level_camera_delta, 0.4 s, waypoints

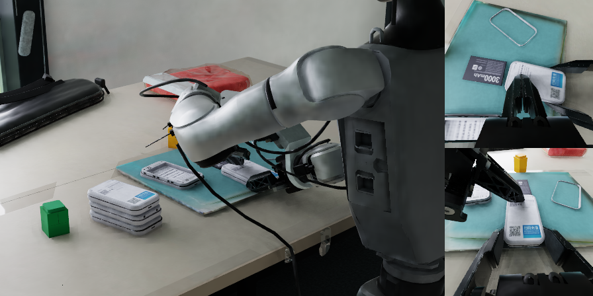R 73 537 1218, -56 49 67, 76 0 64, 60. L 30 520 1260, 45 70 56, 81 -5 -58, 0. Camera 550, 0 37 93, 100 0 0

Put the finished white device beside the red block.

R500496500500500500489 L462475478498492501540
